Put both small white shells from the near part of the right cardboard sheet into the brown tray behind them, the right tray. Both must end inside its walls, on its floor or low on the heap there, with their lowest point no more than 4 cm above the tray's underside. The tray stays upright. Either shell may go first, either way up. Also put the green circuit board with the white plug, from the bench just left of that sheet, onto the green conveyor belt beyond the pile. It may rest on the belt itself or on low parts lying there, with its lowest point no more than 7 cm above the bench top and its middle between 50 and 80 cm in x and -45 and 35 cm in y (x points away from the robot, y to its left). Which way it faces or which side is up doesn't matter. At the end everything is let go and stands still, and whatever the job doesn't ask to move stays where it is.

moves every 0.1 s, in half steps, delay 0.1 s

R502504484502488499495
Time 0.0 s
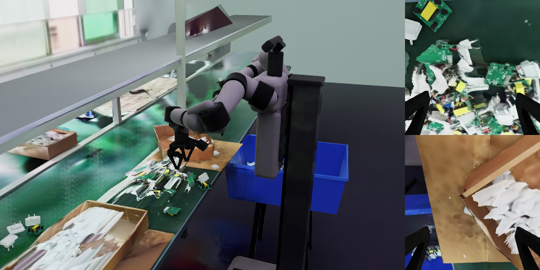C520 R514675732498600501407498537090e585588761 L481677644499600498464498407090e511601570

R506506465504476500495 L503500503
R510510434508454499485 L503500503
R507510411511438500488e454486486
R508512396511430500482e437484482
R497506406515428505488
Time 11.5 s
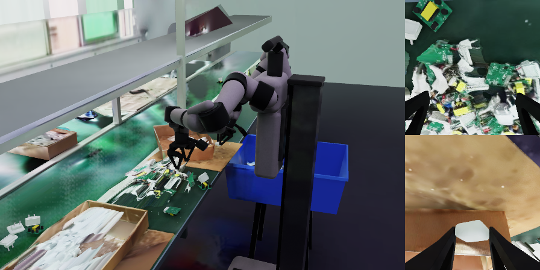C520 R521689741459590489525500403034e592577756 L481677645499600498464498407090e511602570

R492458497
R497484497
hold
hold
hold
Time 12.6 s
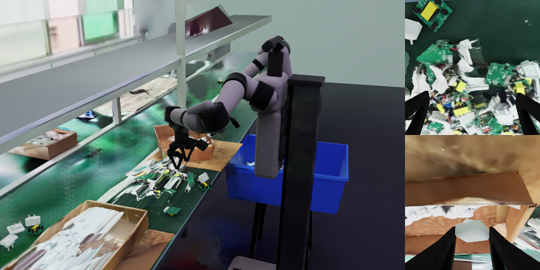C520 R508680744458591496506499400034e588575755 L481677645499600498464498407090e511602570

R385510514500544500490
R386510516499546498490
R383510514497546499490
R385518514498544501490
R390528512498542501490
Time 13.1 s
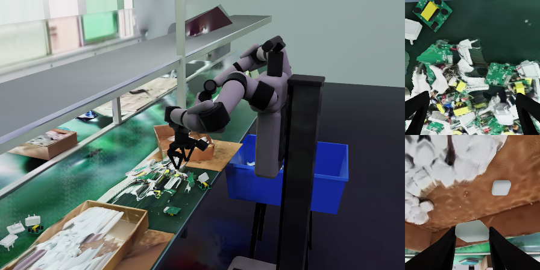C520 R478680752460590514464498407034e568584757 L481677645499600498464498407090e511602570

R422562503497528499490
R445586496499516498490
R475594491499506496490
R487584490
R490554491
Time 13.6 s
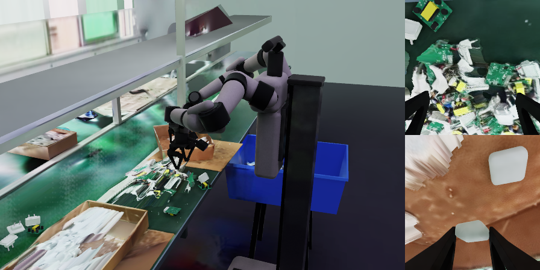C520 R463697754464591521445498416034e552599753 L481677645499600498464498407090e511602570

R491534495
R491514495501498502520
R494502496501498502520
R496500495501498502517
R496500495
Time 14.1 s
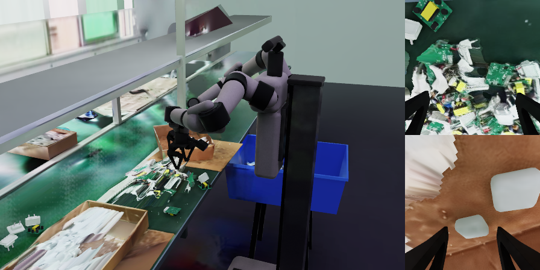C520 R463702754464591521446498416052e550604751 L481677645499600498464498407090e511602570

R495500498
R497500497
R498500494
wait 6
R509480494 L516504502504514505500
R516460491 L533508506509528507500
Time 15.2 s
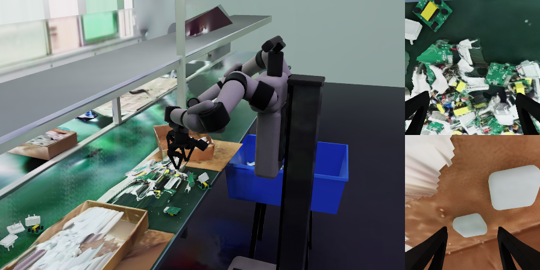C520 R462702753463591520447497415053e551602751 L481677645498600499462498407090e512601569

R528428489 L555512508513542510493
R536404503 L561516506513548512493
R536404503 L568516507513550510493
R531416503 L564516504513550510500
R525442503 L544502513516550519494
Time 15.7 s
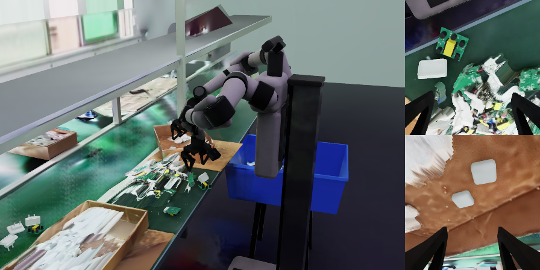C520 R468684747462591519448496415053e558591755 L497682647493599512429504430079e515596568

R519458505 L533502519518550523500
R513480506 L536522520514542514495
R509492507 L525536525513532510500
R507500508 L515540522508518503500
R507500506 L519542514502506495500e478520520
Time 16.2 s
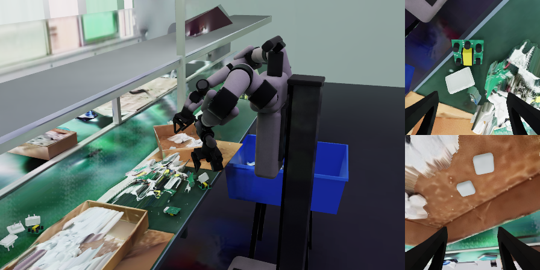C520 R471677747462590520448497415053e563585755 L504687651485595528408498460071e517591569

R507498506 L505526507e483502517
R507500506 L496502506
R504498505 L491490510
hold
hold
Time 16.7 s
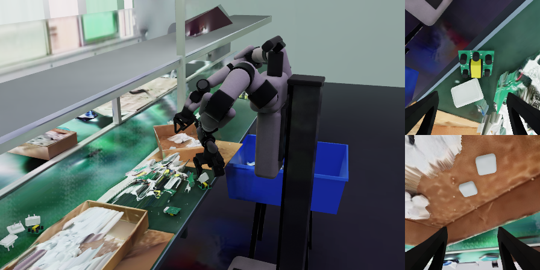C520 R471677748462590520447497415053e563585755 L506692652487595528408499461071e515593571

hold
hold
L499518507502498499500
L494538513
L494552513498498501500
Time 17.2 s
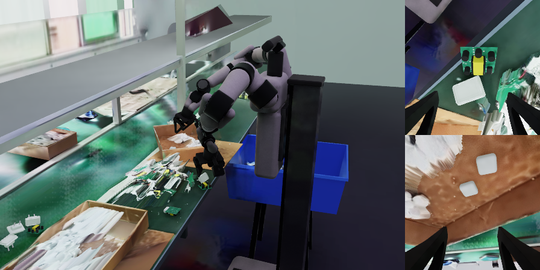C520 R472677748463590521447497415053e563585755 L506693654488595529408500461071e514594572

L496552512
L494540513e477518524
L494532507e481506523
L494512502499500503460
L491500504501498502460
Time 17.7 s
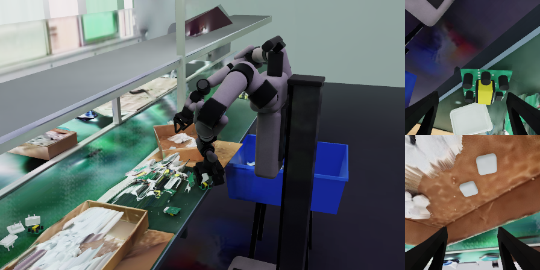C520 R472677748463590521447497415053e563585755 L506703656488595528408501460063e509601576

L497502497498498501460
L497502497499500503460
L495502498499500503460
L497502497499500503460
L497482497
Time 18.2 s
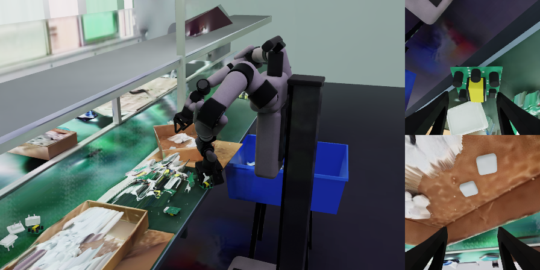C520 R472677748463590521447497415053e563585755 L506703657488595529408501460050e509600576

L497462499
L494434500
L487420501
L476428505
L473442507e505450507
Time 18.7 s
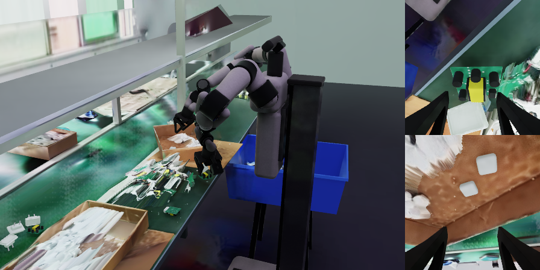C520 R472677748463590521447497415053e563585755 L504690657487595529408500460050e511593575

L490470502e501466508
L496490501
hold
hold
hold
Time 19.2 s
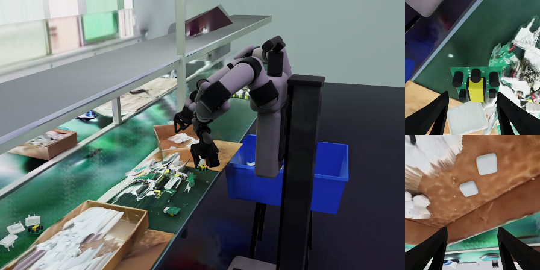C520 R472677748463590521447497415053e563585755 L501684658486595528408498460050e512587576

hold
L483500507503490497490
L462500513507482497490
L421498523512468502490
L400500529515456500490
L380502535517450500490
L381504537518448497490
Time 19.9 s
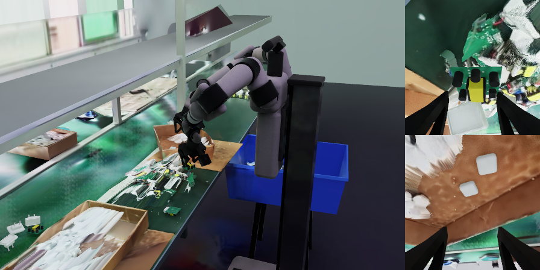C520 R472677748463590521447497415053e563585755 L484684663480592534423506437050e509590578

L379502537519446499490
L380502539519446499490
L380504539518446497490
L380504539520446496490
L381504541520446496490
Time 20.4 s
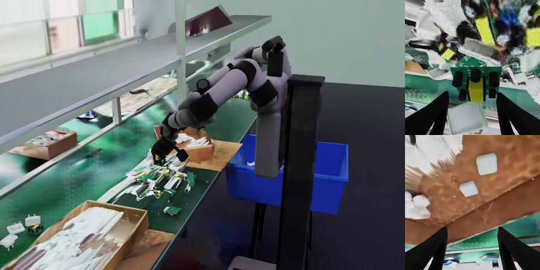C520 R472677748463590521447497415053e563585755 L450683673463586536462522410050e501599585

L383506540518446497490
L384506544518446497490
L387506545520446496490
L387508545520448496490
L389512546520450496490
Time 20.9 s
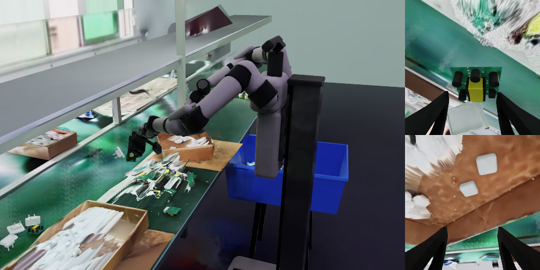C520 R472677748463590521447497415053e563585755 L417683682447580529510539409050e494613600

L416538542516464496490e490560603
L444564538509478496490e497550607
L476578527503492497490
L494570524
L497544520
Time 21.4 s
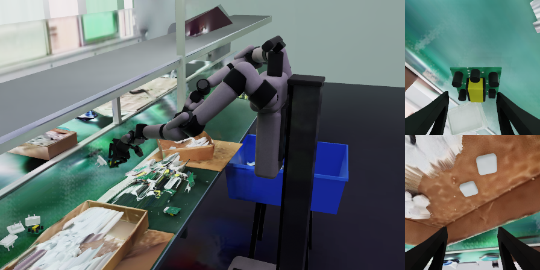C520 R472677748463590521447497415053e563585755 L398695687442579521534547418050e492625623

L497526514
L500510511502502499526
L502504506500502500526
L501498502500502500522
hold
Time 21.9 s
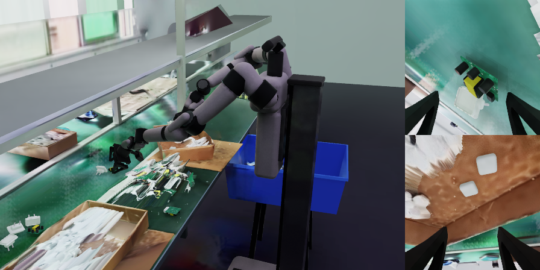C520 R472677748463590521447497415053e563585755 L398700689443579523533547418072e492626629

hold
hold
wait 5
L513480495
L528460489
L544436470
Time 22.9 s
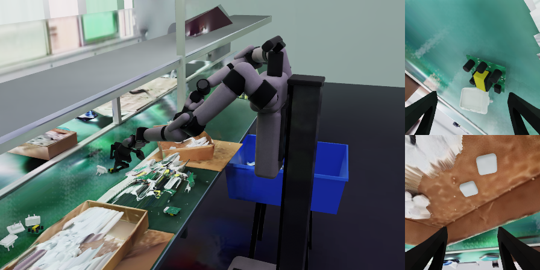C520 R472677748463590521447497415053e563585755 L401697691443578524531548418074e493625625

L548418448
L544418444
L538422448
L529446460
L523466471
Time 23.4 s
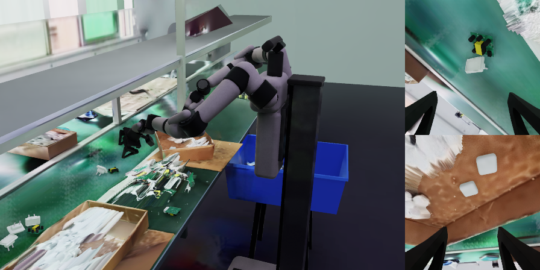C520 R472677748463590521447497415053e563585755 L412677683442578524531549418074e494617602

L512488482
L508500493
L502504495
L503504497
L503504497
L503504497
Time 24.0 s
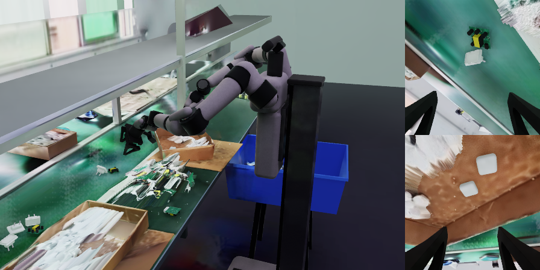C520 R472677748463590521447497415053e563585755 L414674681442578524531548418074e495614598

hold
hold
hold
hold
hold
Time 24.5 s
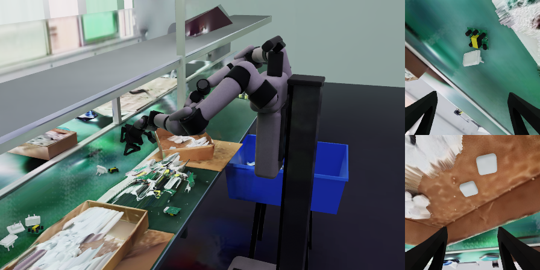C520 R472677748463590521447497415053e563585755 L414674681443579523532548418074e495614598

hold
hold
hold
hold
hold
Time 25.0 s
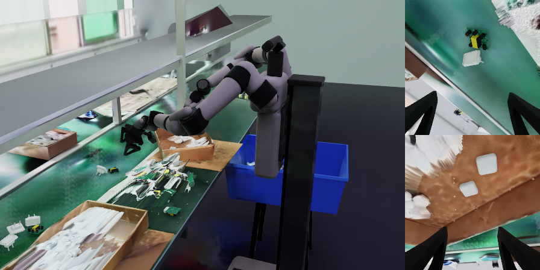C520 R472677748463590521447497415053e563585755 L414674681443579523532547418074e495614598

hold
hold
hold
hold
hold
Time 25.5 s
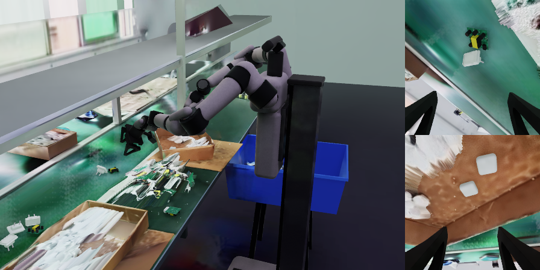C520 R472677748463590521447497415053e563585755 L414674681443579523532547418074e495614598

done
